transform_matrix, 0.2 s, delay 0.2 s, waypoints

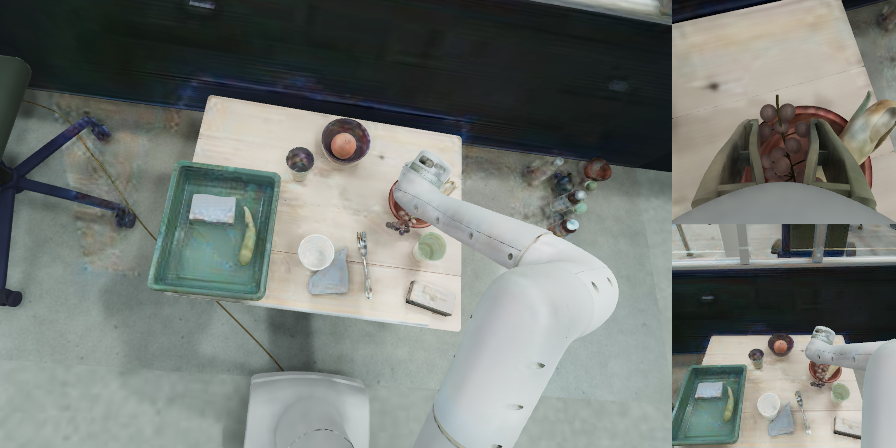R 680 -228 92, 42 -22 -88, -33 -94 8, 48. Camera 238 90 1054, 29 -10 -95, 6 -99 13
matrix: 0.844 -0.333 0.421 0.680 -0.262 -0.940 -0.220 -0.228 0.469 0.075 -0.880 0.092; gripper: 0.048

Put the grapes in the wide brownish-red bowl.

matrix: 0.845 -0.333 0.418 0.679 -0.262 -0.940 -0.218 -0.228 0.465 0.075 -0.882 0.088; gripper: 0.005
